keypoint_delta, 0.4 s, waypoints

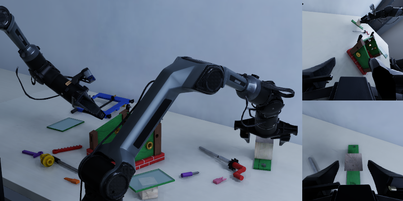R 317 515 1247, 15 76 63, 97 1 -25, 84. L -162 485 1390, 80 51 -31, -4 -47 -88, 100. Camera 577, 0 31 95, 100 0 0

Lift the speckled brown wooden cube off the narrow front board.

R500507503497502501505501497 L500500500499498496500502504
